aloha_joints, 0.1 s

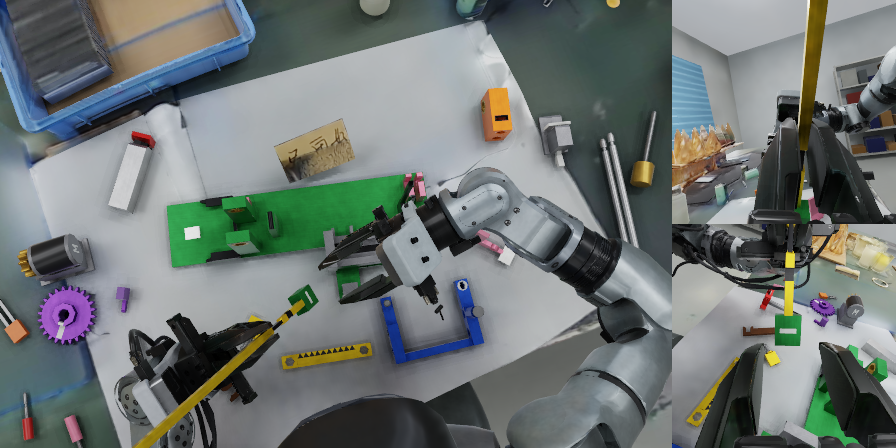R joints -44 -58 28 -18 43 2 65, 208 -15 178, -17 94 -29, 95 24 21, 36. L joints -2 31 1 -26 -55 -13 -70, 174 67 238, 8 -84 53, -95 -23 -21, 7. Camera 155 4 824, 17 -5 -98, -30 -95 0
[-0.029, 0.545, 0.016, -0.449, -0.957, -0.231, -1.220, 0.08, -0.762, -1.013, 0.483, -0.309, 0.747, 0.031, 1.134, 0.44]

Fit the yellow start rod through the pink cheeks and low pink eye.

[-0.029, 0.545, 0.016, -0.449, -0.957, -0.231, -1.220, 0.00, -0.767, -0.999, 0.498, -0.315, 0.736, 0.043, 1.118, 0.44]
